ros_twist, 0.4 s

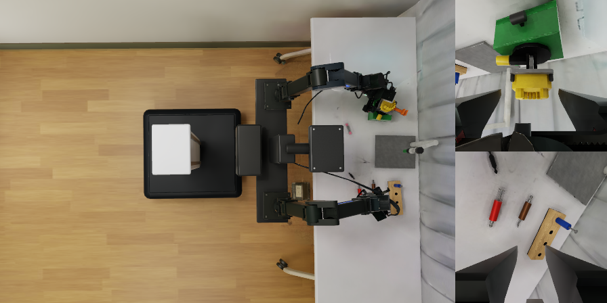R 403 -191 155, 46 13 -88, 75 47 46, 35. L 443 224 150, 72 -32 -62, 41 91 1, 84. Camera -266 -50 1983, 2 2 -100, 100 1 2

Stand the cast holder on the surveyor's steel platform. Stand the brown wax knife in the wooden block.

right_twist: {linear: {x: 0.065, y: 0.021, z: -0.054}, angular: {x: 0.13, y: 0.49, z: -0.45}}
right_gripper: {position: 0.034}
left_twist: {linear: {x: 0.000, y: 0.001, z: 0.000}, angular: {x: 0.01, y: 0.00, z: -0.01}}
left_gripper: {position: 0.084}
